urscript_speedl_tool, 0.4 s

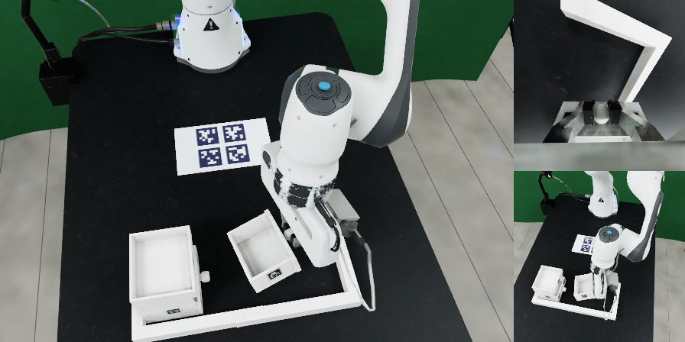R 62 673 327, -6 98 -20, 40 -16 -90, 18. Camera 776, 0 83 55, 100 0 0

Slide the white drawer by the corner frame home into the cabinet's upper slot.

speedl(in_tool([-0.020, -0.007, 0.013, 0.22, -0.19, 0.06]), a=5)
rq_move(255)
